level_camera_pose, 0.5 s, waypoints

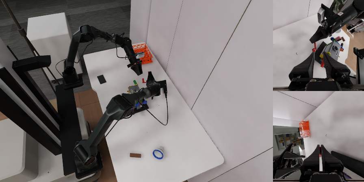R 92 846 757, -7 61 79, 14 79 -59, 5. L 23 797 795, 44 64 -63, -49 -42 -76, 26. Camera 959, 0 78 63, 100 0 0
R523712439493561579514579441005 L506699449544564437451458424026

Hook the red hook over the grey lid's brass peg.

R518694434491559580528579445000 L483672431549575455417524449027
